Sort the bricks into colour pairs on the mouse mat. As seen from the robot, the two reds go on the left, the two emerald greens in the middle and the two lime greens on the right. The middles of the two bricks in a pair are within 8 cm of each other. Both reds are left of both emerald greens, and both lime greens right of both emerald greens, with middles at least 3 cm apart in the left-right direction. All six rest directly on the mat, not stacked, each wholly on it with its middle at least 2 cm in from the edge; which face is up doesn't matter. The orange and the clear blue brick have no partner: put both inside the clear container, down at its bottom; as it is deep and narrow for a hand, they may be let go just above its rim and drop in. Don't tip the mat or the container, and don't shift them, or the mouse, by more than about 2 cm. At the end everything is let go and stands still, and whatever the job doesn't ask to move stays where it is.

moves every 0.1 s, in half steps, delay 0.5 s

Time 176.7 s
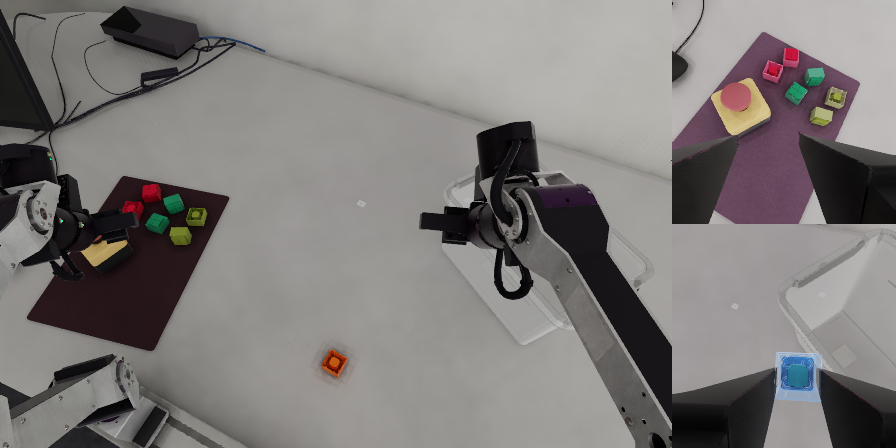C558 R551633333506586550599500488031 L403649340485587548596501529052

R531506514
R522504509
R514504506500502500523
R509504505500502500523
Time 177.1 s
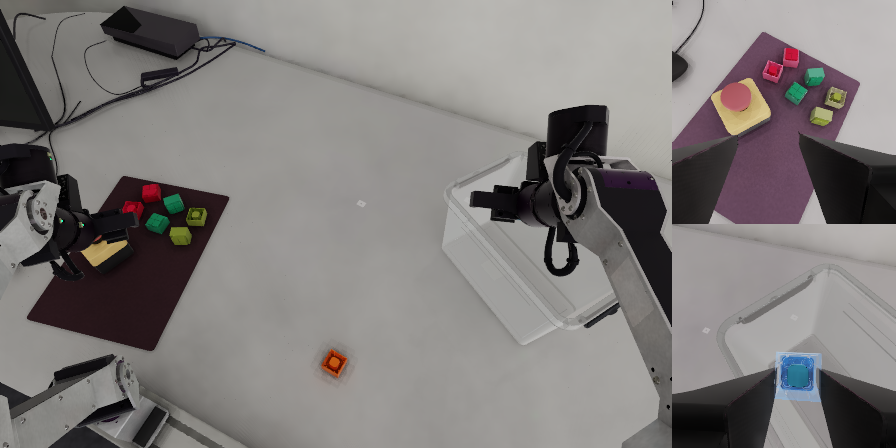C558 R568633342508583555599500486031 L403649340485587548596501529052

R507502501500500500520
R506502499
R506502499
R506502499
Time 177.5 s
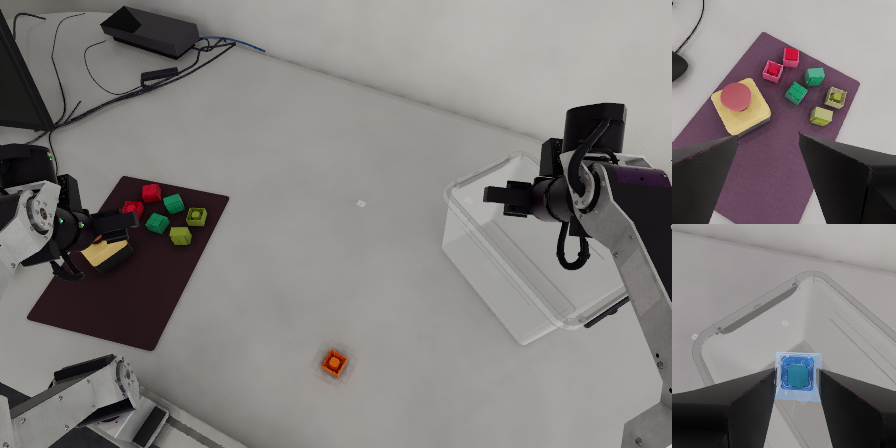C558 R573634345509582556599500485033 L403649340485587548596501529052

R504500500
hold
hold
hold
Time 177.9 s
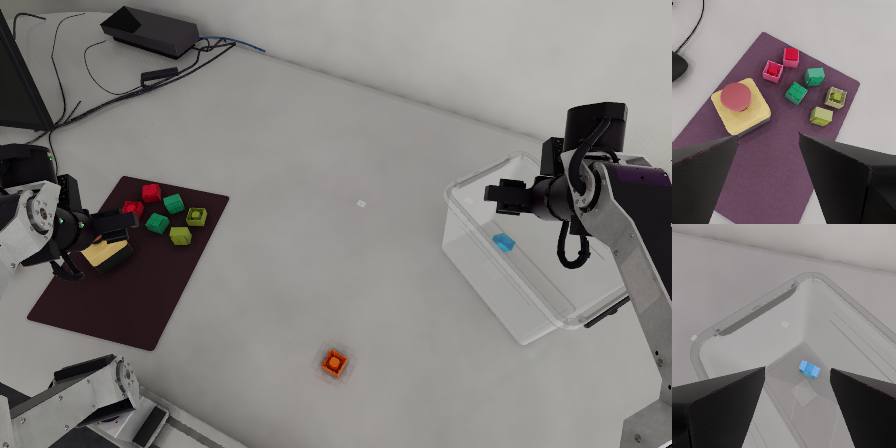C558 R573634345509582556599500485053 L403649340485587548596501529052

R487492491500496500500
R473482482499492498500
R442468459497480499500
R415460443495470498500
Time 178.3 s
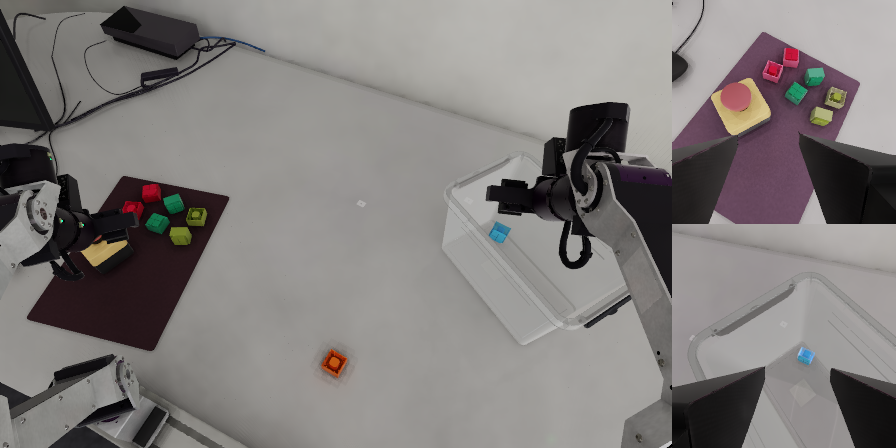C558 R574634345509582556599500485053 L403649340485587548596501529052

R388478425492458497500
R375496416491452495500
R373532408488446494500
R376552409487440495500
R384574412486440494500
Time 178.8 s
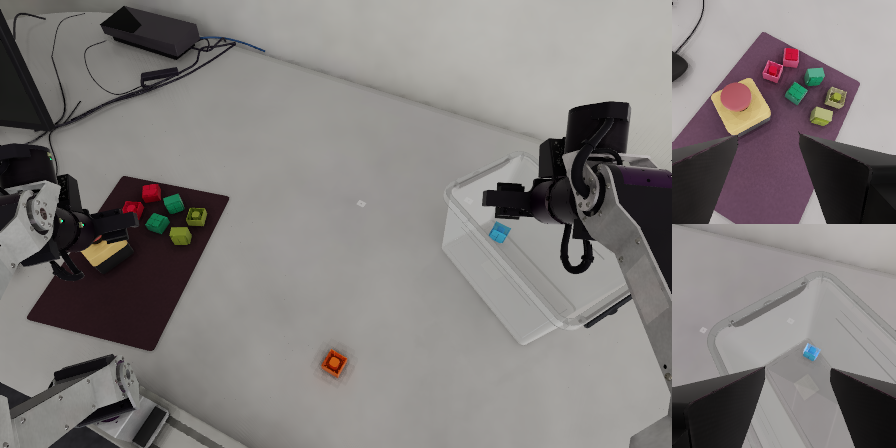C558 R568631341505583555600499493053 L403649340485587548596501529052

R388584416486440494500
R391592417484440494500
R396594417484442494500
R399592420487448495500
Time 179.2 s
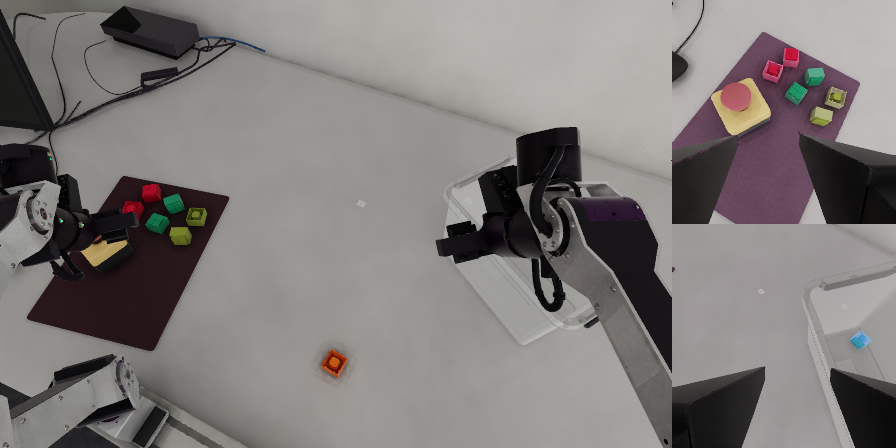C558 R546632326490586550596496527053 L403649340485587548596501529052

R401592424487452495500
R416580432488462494500
R430570443491470495500
R451548459494480496500
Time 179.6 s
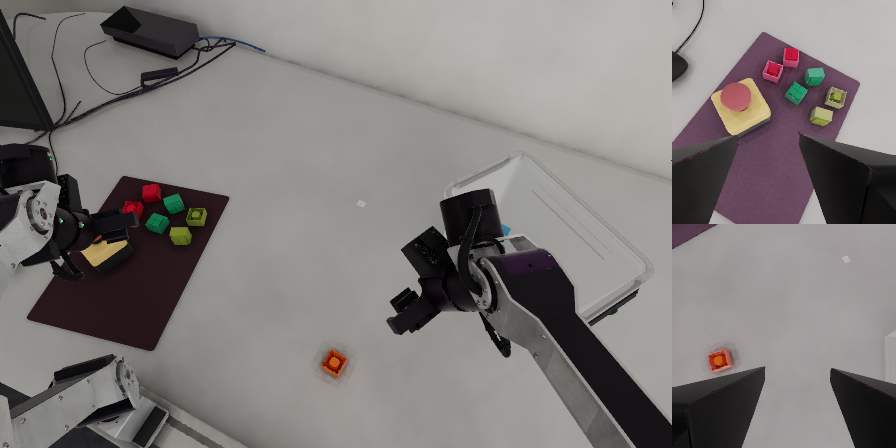C558 R523649309475591533574496567053 L403649340485587548596501529052

R465532470495488498500
R483516484497494499500
R491508491
R496504495
